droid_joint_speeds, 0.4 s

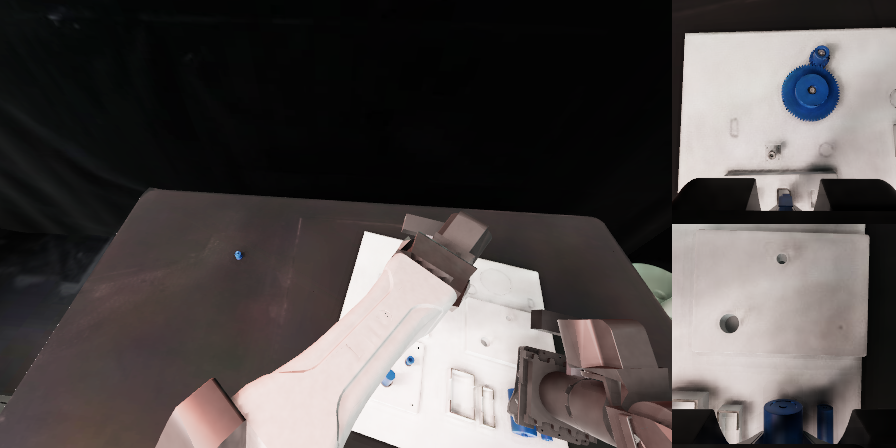R joints 3 80 45 -36 6 15, 253 -243 32, 34 -8 -94, -22 -98 1, 29. L joints -41 134 118 -51 -11 -23, 401 -75 49, 42 -12 -90, -27 -96 0, 9. Camera 192 55 550, 63 0 -78, 4 -100 2

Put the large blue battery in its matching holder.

[0.00, 0.00, 0.00, 0.00, 0.00, 0.00, 1.00, 0.00, -0.01, -0.02, 0.01, 0.00, 0.01, 1.00]
